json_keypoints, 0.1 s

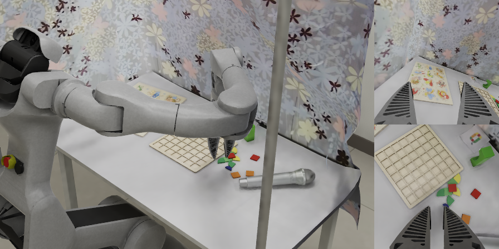R 507 -173 69, 16 15 -98, 79 -61 4, 31. L 360 267 171, 93 2 -36, 14 -94 31, 119. Camera -683 -1147 1235, 60 57 -57, 69 -73 0
{"right": {"points": [488.6, -190.0, 185.7, 487.3, -156.9, 67.6, 527.6, -188.1, 69.4]}, "left": {"points": [247.8, 263.9, 213.5, 369.7, 201.4, 192.2, 349.9, 332.0, 148.9]}}

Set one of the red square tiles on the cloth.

{"right": {"points": [546.0, -171.8, 210.8, 531.3, -153.1, 90.3, 574.0, -182.4, 91.7]}}
